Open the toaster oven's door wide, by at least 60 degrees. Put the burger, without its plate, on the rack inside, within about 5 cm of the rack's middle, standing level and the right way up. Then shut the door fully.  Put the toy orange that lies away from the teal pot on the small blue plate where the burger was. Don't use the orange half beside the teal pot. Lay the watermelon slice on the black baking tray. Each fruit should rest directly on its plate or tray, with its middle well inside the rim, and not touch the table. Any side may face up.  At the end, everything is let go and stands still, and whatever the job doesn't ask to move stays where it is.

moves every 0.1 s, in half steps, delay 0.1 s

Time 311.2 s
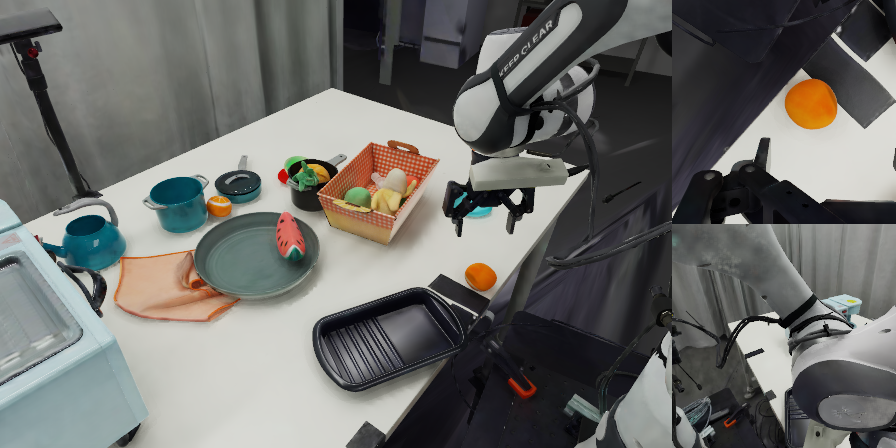C539 R567634409506600493400506499088e590494325

R516502481505490504500
R516502481502490505500
R516502481502492505500
R514500482502492505500
R511500485503494503500
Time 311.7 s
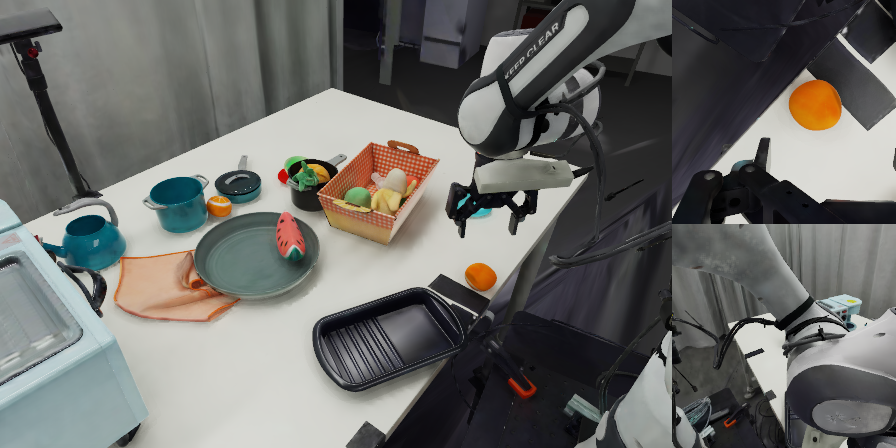C539 R569634408505600494400505496088e591494325

R504498491
R500500496
hold
R500502504
R500502504
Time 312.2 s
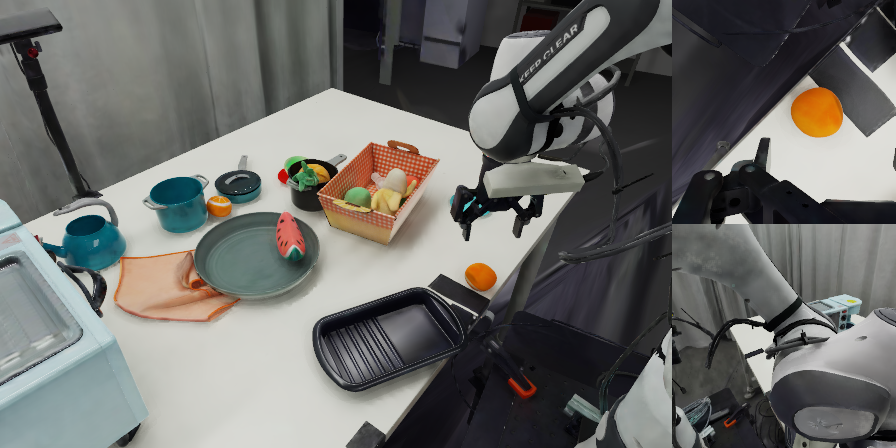C539 R569634406503600495400503494088e594493322

R500502504
R500502504
R500502504
R500502504
R500502504
R500502504
R500532504
R501562503
R502576501
R500584496
R499580493
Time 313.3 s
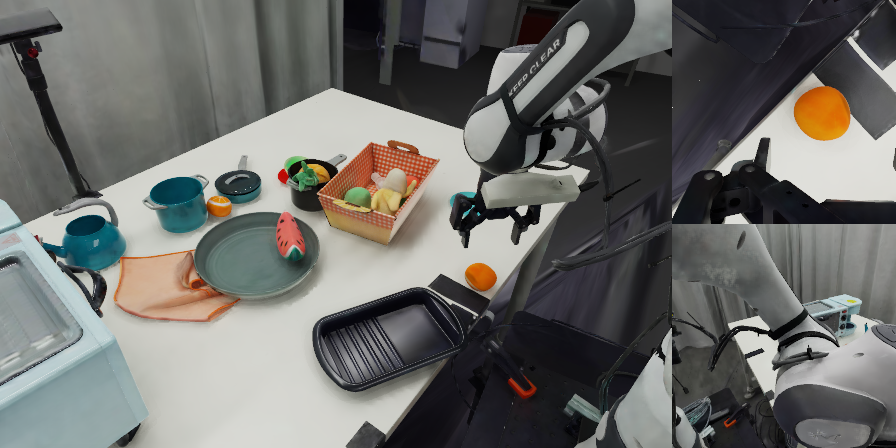C539 R570640407505600496400504494088e589494327

R496568494
R496550494
R494540493
R491532494
R491528496
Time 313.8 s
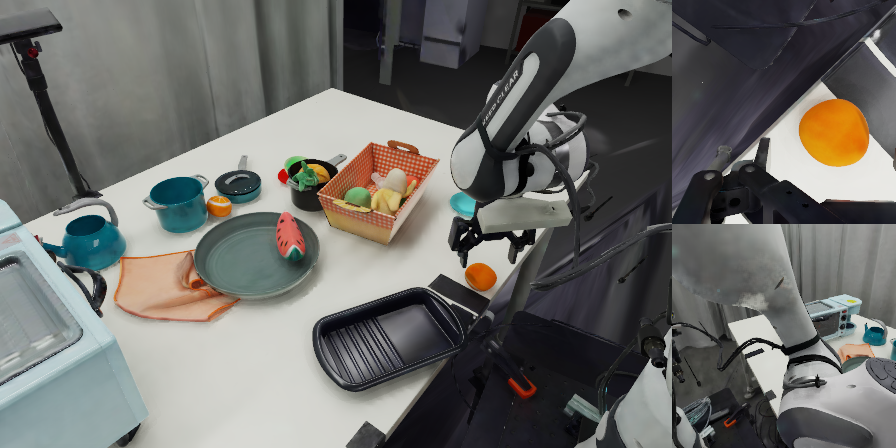C539 R571651406506600495400505493088e581497336

R489526495
R491524496
R491524496
R493524497
R493520497
